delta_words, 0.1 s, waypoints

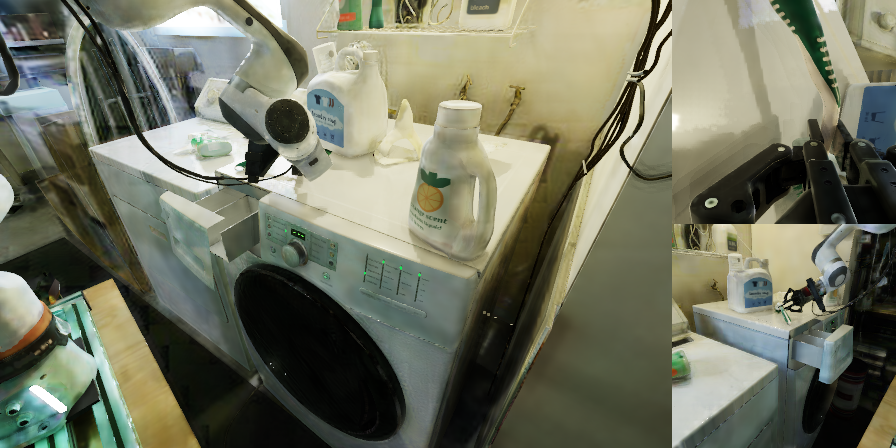R -99 318 809, -6 49 87, 17 -85 49, 14. Camera 352, -2 56 83, 100 3 0

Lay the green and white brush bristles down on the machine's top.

R left 3 down 4 near 2 tipnear 1 close 1
